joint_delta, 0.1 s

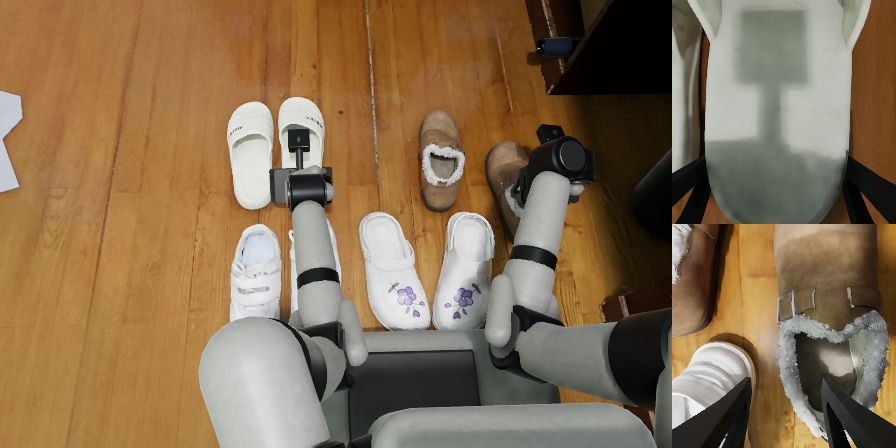R joints 1 -15 18 -99 -84 71 -83, 466 -270 119, 25 16 -95, -1 -99 -17, 45. L joints 3 -13 8 -84 -21 50 -9, 535 174 50, 53 1 -85, 2 -100 0, 79. Camera 50 128 988, 38 -2 -92, -3 -100 1

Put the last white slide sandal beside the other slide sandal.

R500500500500500500500501 L502500503512500480502460
